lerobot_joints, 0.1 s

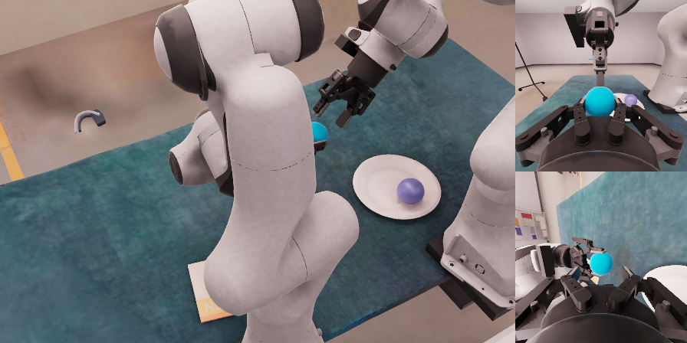R joints 20 -21 -13 -162 56 132 -81, 339 -84 206, 0 68 -73, 0 -73 -68, 85. L joints 6 11 -17 -154 -96 108 119, 340 -45 169, 0 -98 -21, -100 0 0, 50. Camera -459 564 1118, 59 -35 -73, -51 -86 0
{"right_j1.pos": 19.8, "right_j2.pos": -20.7, "right_j3.pos": -13.0, "right_j4.pos": -162.4, "right_j5.pos": 56.4, "right_j6.pos": 132.3, "right_j7.pos": -80.9, "right_grip.pos": 100, "left_j1.pos": 5.9, "left_j2.pos": 11.0, "left_j3.pos": -16.9, "left_j4.pos": -153.7, "left_j5.pos": -96.1, "left_j6.pos": 107.5, "left_j7.pos": 119.4, "left_grip.pos": 59}

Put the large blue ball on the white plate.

{"right_j1.pos": 21.6, "right_j2.pos": -18.0, "right_j3.pos": -12.4, "right_j4.pos": -162.0, "right_j5.pos": 60.1, "right_j6.pos": 134.3, "right_j7.pos": -83.2, "right_grip.pos": 100, "left_j1.pos": 5.9, "left_j2.pos": 11.0, "left_j3.pos": -16.9, "left_j4.pos": -153.7, "left_j5.pos": -96.1, "left_j6.pos": 107.5, "left_j7.pos": 119.4, "left_grip.pos": 12}
